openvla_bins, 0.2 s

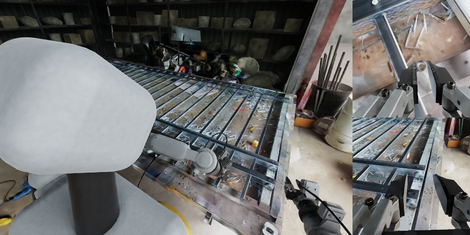R 457 247 648, 32 -22 92, 94 17 -28, 35. L 248 312 844, 46 52 72, 59 44 -68, 14. Camera 807, 0 -84 -54

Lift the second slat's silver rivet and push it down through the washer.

119 125 139 129 124 127 75 122 114 134 128 128 128 25
